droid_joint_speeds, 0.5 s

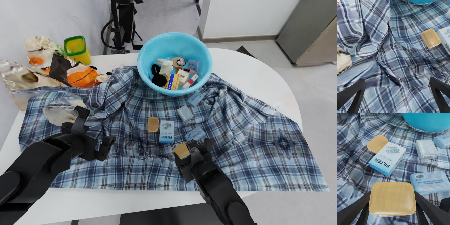R joints 27 3 22 -112 8 7 29, 363 -32 48, 73 39 -56, 48 -88 1, 63. L joints -19 -45 -18 126 33 15 -46, 400 245 115, 62 -23 -74, -36 -93 0, 100. Torso joints 57. Base. Camera 219 24 569, 50 0 -87, 0 -100 0

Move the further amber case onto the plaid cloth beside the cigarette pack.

[0.03, -0.02, 0.01, 0.10, 0.05, -0.05, -0.13, 0.40, 0.00, 0.00, 0.00, 0.00, 0.00, 0.00, 0.00, 0.00, 0.000, 0.000, 0.000, 0.000]
